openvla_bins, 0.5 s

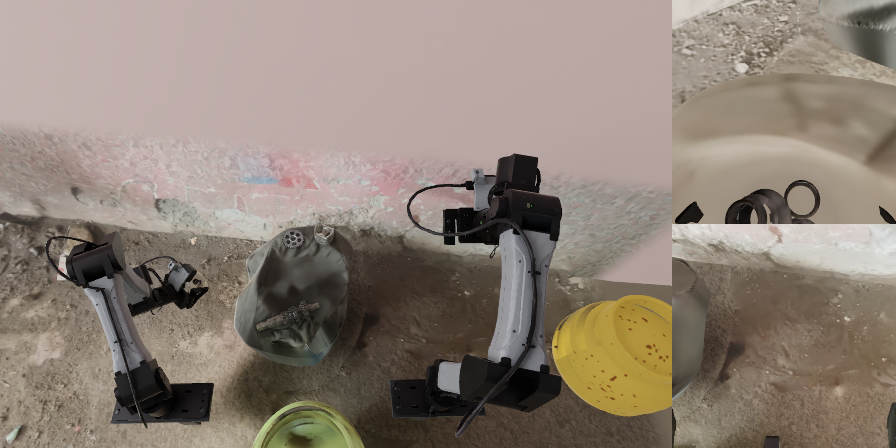R 274 13 806, -4 12 99, 100 0 4, 98. L -441 188 1252, 54 -18 83, 75 55 -37, 69. Camera 1232, 3 -54 -84

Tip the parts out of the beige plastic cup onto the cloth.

128 128 128 128 128 128 255 128 128 128 128 128 128 165
